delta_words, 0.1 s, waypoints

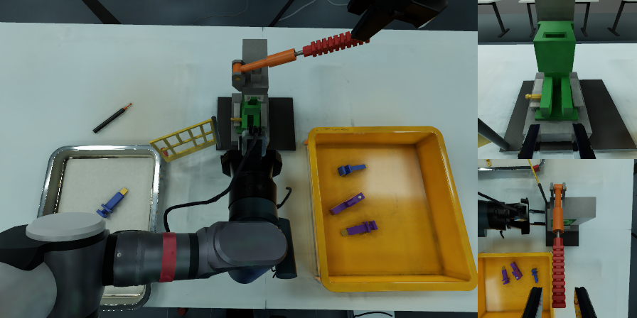R 153 256 261, -30 95 0, 1 0 100, 31. L 30 538 199, 0 38 93, 100 0 0, 31. Camera 612, 1 96 29, 100 -1 0

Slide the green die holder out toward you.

R right 1 tipaway 0 open 1 L down 5 away 15 tipaway 0 open 16
